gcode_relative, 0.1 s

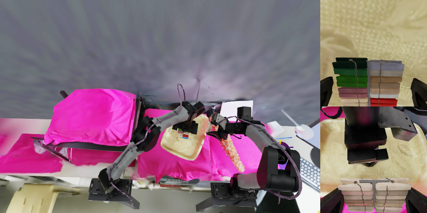R 287 -204 128, 29 75 -59, 94 -34 3, 64. L 319 -77 29, 5 -1 -100, -22 -98 0, 87. Camera -143 35 959, 56 3 -83, 4 -100 -2

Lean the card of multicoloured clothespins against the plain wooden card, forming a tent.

T1 G91 G1 X0.0 Y0.0 Z0.0 A0.0 B0.0 C0.0 S54.0
T2 G91 G1 X0.7 Y0.3 Z0.3 A0.0 B0.0 C0.0 S87.1
